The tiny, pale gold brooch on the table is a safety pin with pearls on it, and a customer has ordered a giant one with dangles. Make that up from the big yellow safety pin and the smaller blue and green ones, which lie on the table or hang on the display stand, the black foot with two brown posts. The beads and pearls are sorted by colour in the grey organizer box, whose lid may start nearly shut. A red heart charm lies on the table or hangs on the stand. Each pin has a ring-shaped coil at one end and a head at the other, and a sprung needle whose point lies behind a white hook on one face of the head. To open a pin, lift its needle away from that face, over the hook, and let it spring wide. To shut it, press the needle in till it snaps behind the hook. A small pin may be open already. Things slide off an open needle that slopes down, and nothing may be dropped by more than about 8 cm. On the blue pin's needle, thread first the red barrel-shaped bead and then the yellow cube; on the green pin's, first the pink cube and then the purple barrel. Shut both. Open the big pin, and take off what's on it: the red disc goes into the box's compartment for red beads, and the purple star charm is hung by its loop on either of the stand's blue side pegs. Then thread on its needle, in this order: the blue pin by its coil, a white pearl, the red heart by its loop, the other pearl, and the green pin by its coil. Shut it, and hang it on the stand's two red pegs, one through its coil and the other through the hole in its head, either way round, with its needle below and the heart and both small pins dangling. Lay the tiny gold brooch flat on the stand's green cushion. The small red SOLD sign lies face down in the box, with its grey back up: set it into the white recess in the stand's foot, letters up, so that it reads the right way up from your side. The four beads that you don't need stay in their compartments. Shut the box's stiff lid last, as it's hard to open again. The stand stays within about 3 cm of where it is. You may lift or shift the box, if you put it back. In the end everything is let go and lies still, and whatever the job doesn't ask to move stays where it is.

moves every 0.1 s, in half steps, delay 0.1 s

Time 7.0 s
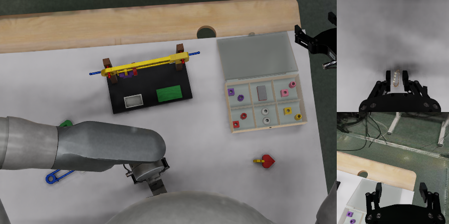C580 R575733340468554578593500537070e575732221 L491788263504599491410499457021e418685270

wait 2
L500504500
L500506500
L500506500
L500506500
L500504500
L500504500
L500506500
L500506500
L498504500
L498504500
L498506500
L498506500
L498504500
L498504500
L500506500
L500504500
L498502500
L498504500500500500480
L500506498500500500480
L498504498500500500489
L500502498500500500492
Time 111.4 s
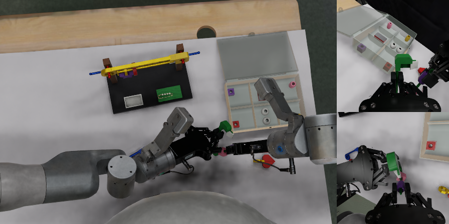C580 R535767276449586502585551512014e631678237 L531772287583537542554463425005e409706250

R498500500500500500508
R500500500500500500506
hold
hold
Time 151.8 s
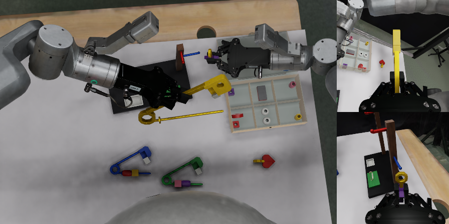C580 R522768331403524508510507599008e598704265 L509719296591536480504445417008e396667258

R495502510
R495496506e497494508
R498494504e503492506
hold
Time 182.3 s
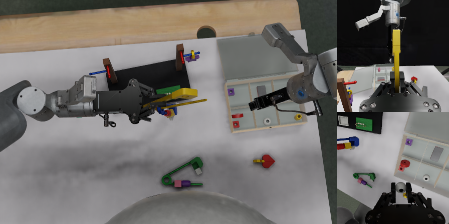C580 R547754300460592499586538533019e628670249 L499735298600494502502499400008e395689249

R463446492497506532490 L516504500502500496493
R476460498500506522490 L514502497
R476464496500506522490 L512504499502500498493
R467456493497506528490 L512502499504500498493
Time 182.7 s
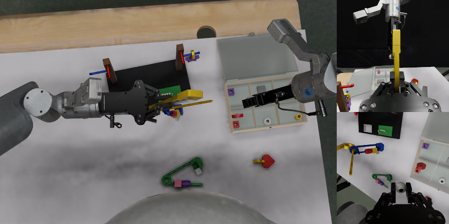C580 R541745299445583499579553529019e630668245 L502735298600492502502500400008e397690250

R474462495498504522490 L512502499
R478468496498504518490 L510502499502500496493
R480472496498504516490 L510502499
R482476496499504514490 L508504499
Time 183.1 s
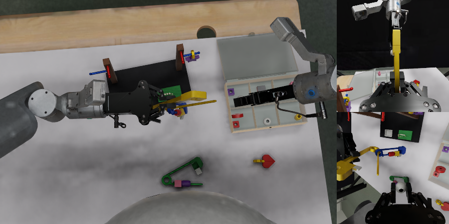C580 R536738298432574500571565526019e631667242 L504736297600491502502503400008e398691251

R484480496501502512490 L506502501
R488484497501502510490 L506502501502498498493
R492488499499502508490 L504500500
R494490499 L502500498
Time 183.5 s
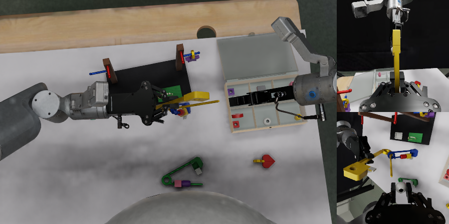C580 R533734297427568501566571525019e632667241 L506736297599490502503503400008e399692251

R492496501 L506500501
R490502501500502502490 L510502499502500498493
R486502499 L512502497
R490502497500500504490 L510504499502500498493
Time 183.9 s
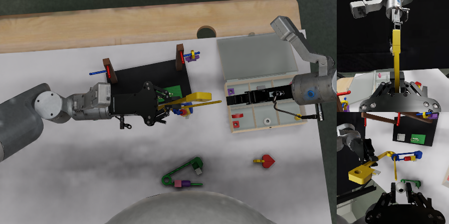C580 R531734298426567501565572524019e632667241 L507736297599489502503504400008e400693251

R494502497 L504502500
hold
hold
hold
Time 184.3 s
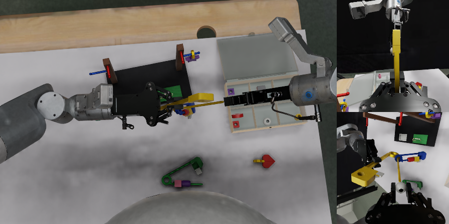C580 R530734297425566501564573524019e632667242 L508737297599489502503505400008e401694252

hold
R498502498
R494502497498498498490
R492504497
R492504499
R494506501
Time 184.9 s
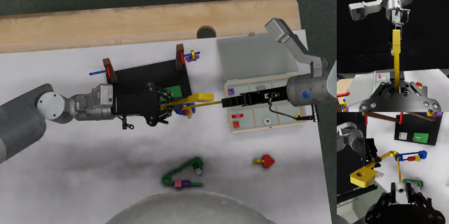C580 R529734297425566500564573524019e631668243 L508736297599488502503505400008e401694252

R494508499
R492508499
R492508499
R496504500
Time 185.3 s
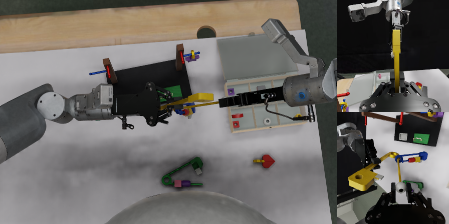C580 R528736297425566500564573524019e631669244 L508736297599488502503505400008e401694252

hold
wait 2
R490510499
R478520500
R474524497
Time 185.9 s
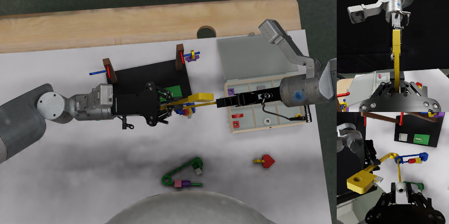C580 R526737297425566500564573524019e630669245 L508736297599488502503505400008e401694252

R478520498
R484516498
R490508499
R492508499
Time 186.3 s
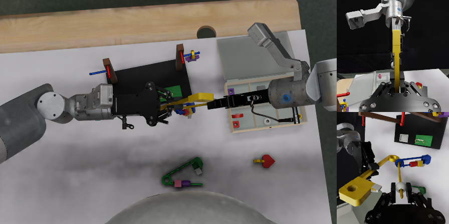C580 R522741297425566500564573524019e628671248 L508736297599488502503505400008e401694252

R492508501
R490510499
R490510499
R490510499
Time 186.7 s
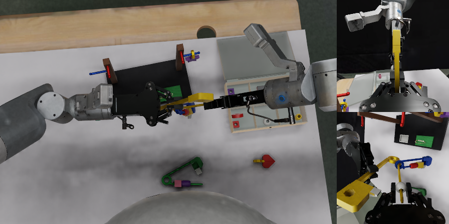C580 R520742297425566500564573524019e628672250 L508736297599488502503505400008e401694252

R492508499
R496504500500500500514
R500502500500500500509
R500500500500500500507
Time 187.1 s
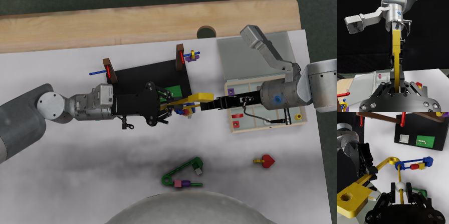C580 R519743297425566500564573524023e627673251 L508736297599488502503505400008e401694252

hold
hold
hold
hold
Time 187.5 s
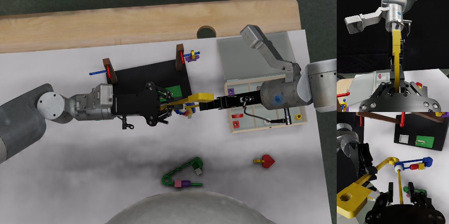C580 R519743297425566500564573524027e627673250 L508736297599488502503505400008e401694252

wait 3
R532472499
R564444498
R570466499511488493517
R557502490519476488517
R542526480519472488512
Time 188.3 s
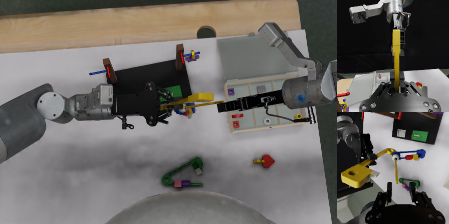C580 R530738295427569497565570531037e631669244 L508736297599488502503505400008e401694252

R536532479519470488500
R531538473518470486500
R531540473518470486500
R531538471517470488500
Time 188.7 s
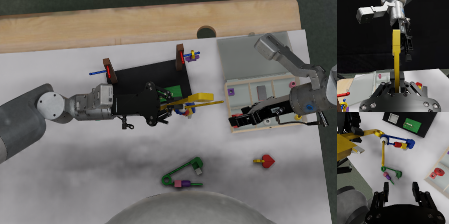C580 R537745290436576493561557555044e631668242 L508736297599488502503505400008e401694252

R533538473517470488500
R533538471517470488500
R531538473517470488500
R531540471517470488500
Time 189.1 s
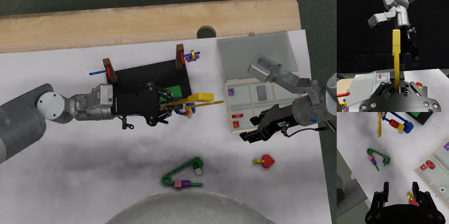C580 R544754285445583490551542575044e632668241 L508736297599488502503505400008e401694252

R531540471519470486500
R531538471518470486500
R531538471517470488500
R533538471517470488500
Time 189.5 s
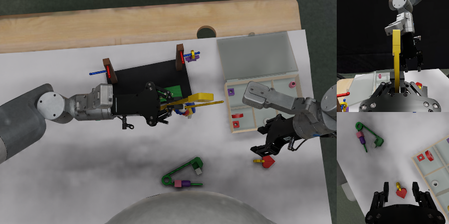C580 R550762280456590492535525590044e632668239 L508736297599488502503505400008e401694252

R533540469517470488500
R529536473515472487500
R525530474511478489500
R518524480511482493500
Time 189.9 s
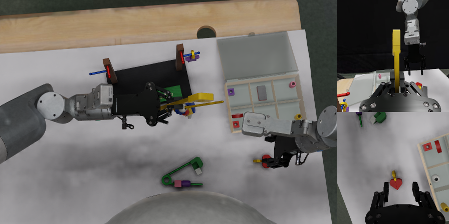C580 R557769275466594496517511598044e633667237 L508736297599488502503505400008e401694252

R511514487506490497500
R511512489504492496500
R511512493505490494500
R511512491505492494500
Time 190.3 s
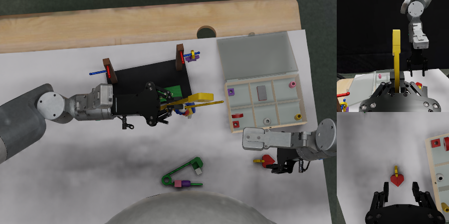C580 R559773273470595498509505600044e633667236 L508736297599488502503505400008e401694252

R509510491504492496500
R509510491504492498500
R509510493504494496500
R509510493504494496500
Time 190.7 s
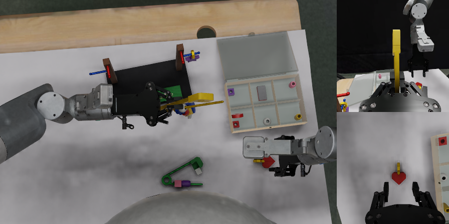C580 R561775272472596499503501600044e633667236 L508736297599488502503505400008e401694252

R507508493502494498500
R504504496
R504500498
hold
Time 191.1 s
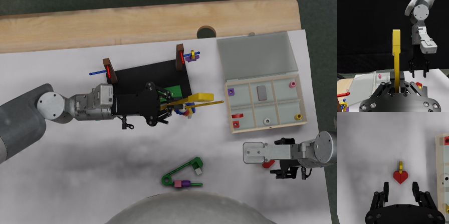C580 R561776271473596500500500600044e633667235 L508736297599488502503505400008e401694252

hold
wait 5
R498518504502500504500
R495532506503498510500
R500526500501500506500
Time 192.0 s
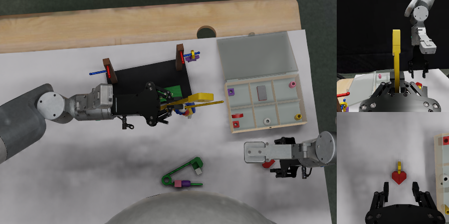C580 R561777272471596501499499600044e633667236 L508736297599488502503505400008e401694252

R498524496
R492524497
R492524497
R494520497
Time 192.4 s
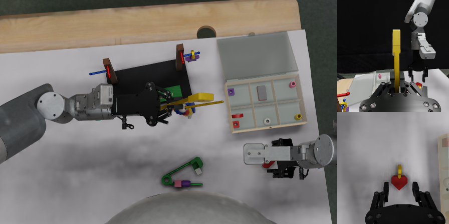C580 R561782272469595502499498600044e633669237 L508736297599488502503505400008e401694252

R494516497
R496510498
R496510500
R496512500
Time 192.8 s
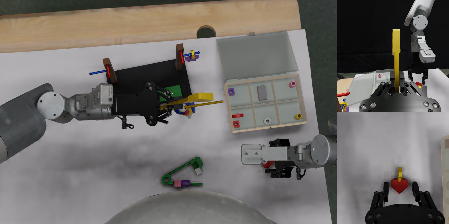C580 R560785272469595502499498600044e632671239 L508736297599488502503505400008e401694252

R494512497
R494512497
R496508498500500500460
R498504498500500500460
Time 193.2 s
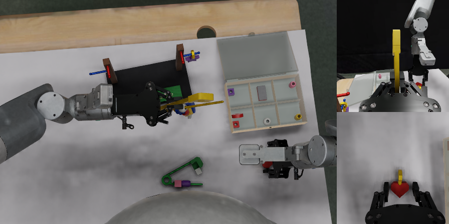C580 R559787272469595502499498600038e631672241 L508736297599488502503505400008e401694252

R500502498500500500468
R500502498500500500470
R500502498498500500470
R500502498498500500470
hold
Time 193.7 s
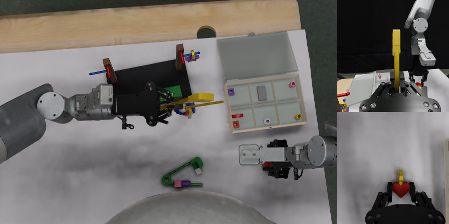C580 R559787272469595502499498600031e631672241 L508736297599488502503505400008e401694252

hold
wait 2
R498472502502500502490 L500500498496496500493
R496442504504502504490 L498500498492494501493
R495442510506502503490 L496502496492496501493
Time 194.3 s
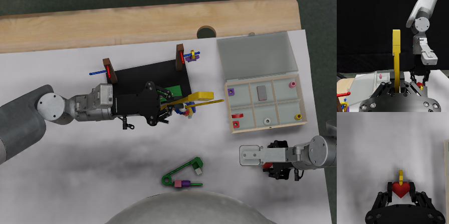C580 R559784271468595501499499600031e632671239 L508736297599488504505503400008e400694251

R484452522515506512490 L494502497492494501493
R471452531522510522490 L494500497488490501493
R471458533524512524490 L494502495488490501493
R471466531524512524490 L495502493488492501493
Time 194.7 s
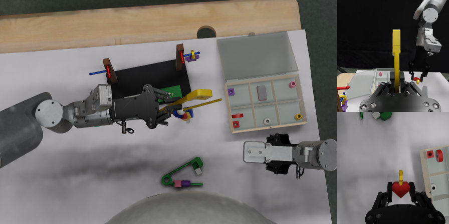C580 R554773276459590514505487599031e634666232 L507736297599490510510496401008e397693249

R469470527524512524490 L494502495488492501493
R471472525522512524490 L494502495488490501493
R469470525522512524490 L494502495488490501493
R471470525522512524490 L495502493488492501493
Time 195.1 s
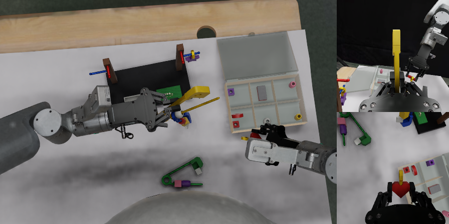C580 R548766283445577533517471594031e635664229 L506737296598491518517488402008e395691246

R469472525522512524490 L492502495488492501493
R471474527522512522490 L492502495486490501493
R467474525522510524490 L494504495486490501493
R467474525524510524490 L495502493488492501493
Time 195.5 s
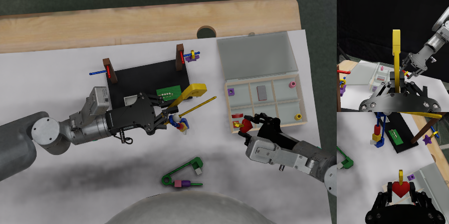C580 R541759290437559550531460586031e635666230 L505737296597494525523480405008e392690243

R467474525522510524490 L494502495488492501493
R466474523522510524490 L494502495488490501493
R465474525524510524490 L494502495488490503493
R465474525522510524490 L495502493488492503493
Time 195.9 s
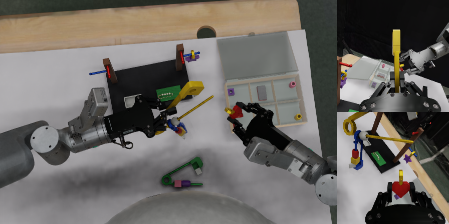C580 R535753296433536565546452575031e633671235 L504737295595497532530472409008e390689241

R479488512511506513490 L496500498492496499493
R481488510511504513490 L496500498494496499493
R480480518515506516490 L496502498494494501493
R476484518515506516490 L496502496492494501493
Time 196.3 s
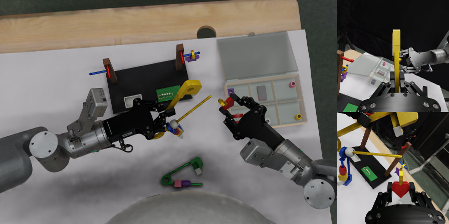C580 R531749300433521571556450567031e630678241 L503738295593500536534467412008e389688239

R485490511509504509490 L498500498496496500493
R489492507505502507490 L498500498496498500493
R491488509507504509490 L498502498496498502493
R489490509507504509490 L498502498496496502493
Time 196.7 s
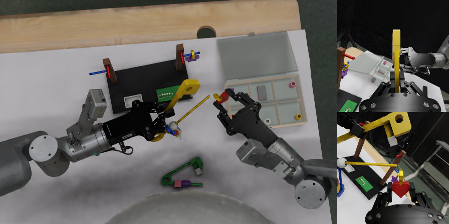C580 R528746302434511574561450562031e628682244 L502738294592501538536464414008e388687238

R489492507505502507490
R491492509507502507490 L500500498498498500493
R491490509507504507490 L498500498496498500493
R489492507505504507490 L498502496
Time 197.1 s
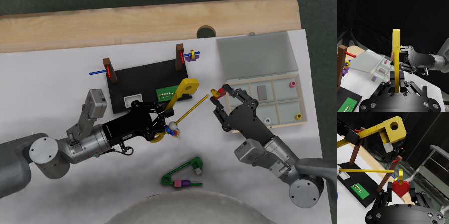C580 R526745304435504576565451558031e626685246 L502738295592502540538462415008e388687237

R493494505504502504490
R498498502
R500498502
hold
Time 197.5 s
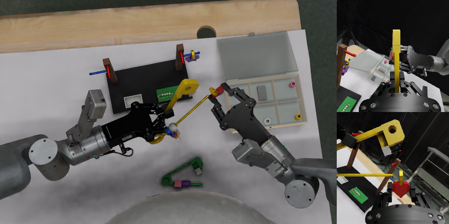C580 R525744305436501577567451556031e624687247 L502738294591503540538462416008e388687237

hold
R494502499502502502490
R490506495
R485512488
R485514488
R483514486
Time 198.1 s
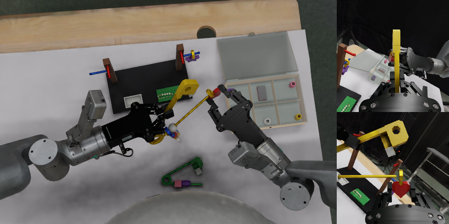C580 R523745304437500577568451555031e623690248 L502738294591503540538461416008e387687237

R483514484
R472520477
R463528470
R474520477
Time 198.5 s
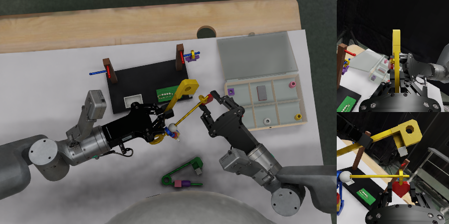C580 R519748301437500578568451555031e620694249 L502738294591503540538461416008e387687237

R478518480
R478520482e485532488
R472520477e483534484
R487512487
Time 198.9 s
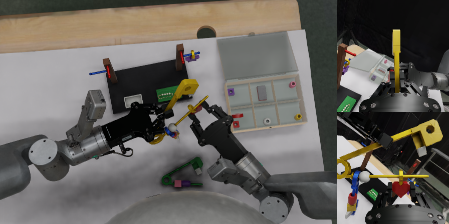C580 R514752297437500577567451555031e616699249 L502738294591503540538461416008e387687237

R489510489
R489510491
R485508490
R489508491e493518485
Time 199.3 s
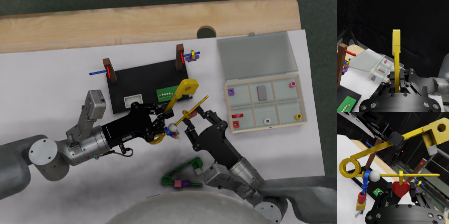C580 R511754294437500577567451555031e615703247 L502738294591503540538461416008e387687237

R491508493e496518481
R493508493
R491508493
R493506493
